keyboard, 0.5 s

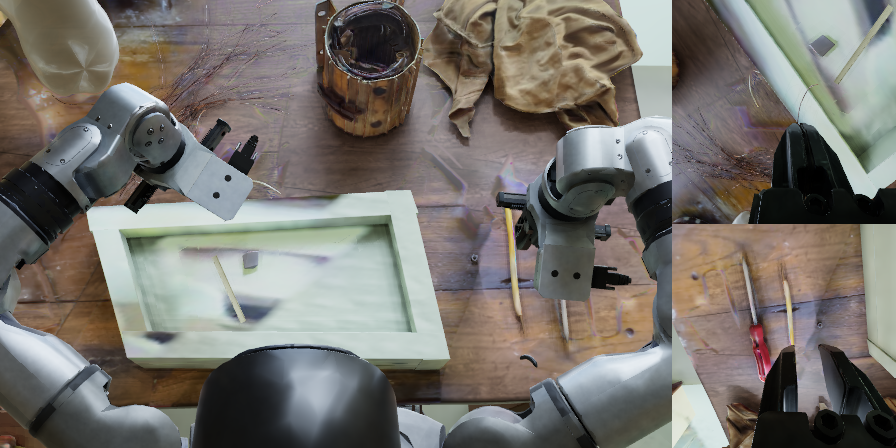R 222 723 235, 0 100 -7, -100 0 8, 18. L -127 730 294, 22 98 -1, -56 12 -82, 0. Camera 857, 2 94 33, 100 -2 0

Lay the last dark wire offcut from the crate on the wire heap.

R> x1 L> a37 f5 w71 i8 q33 l2 x1
